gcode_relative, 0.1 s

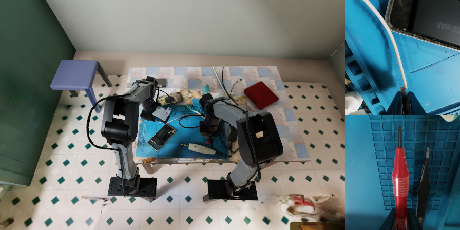R 241 -126 32, -14 0 -99, -1 -100 0, 10. L 329 150 34, -9 -10 -99, -93 37 5, 7. Camera -92 36 865, 47 2 -88, 3 -100 -1

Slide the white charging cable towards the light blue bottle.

T1 G91 G1 X0.0 Y0.0 Z0.0 A0.0 B0.0 C0.0 S0.0
T2 G91 G1 X-0.5 Y0.0 Z0.1 A0.1 B0.2 C0.0 S0.0
